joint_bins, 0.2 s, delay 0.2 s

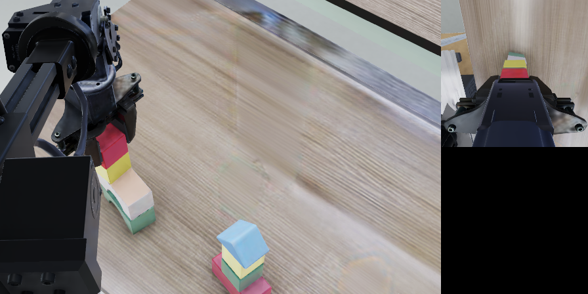R joints 41 -2 28 2 63 -47, 202 178 114, 0 1 -100, 100 -7 0, 30. Camera -4 -127 603, 45 36 -82, 62 -79 0

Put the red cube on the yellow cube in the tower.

129 129 128 128 128 128 201
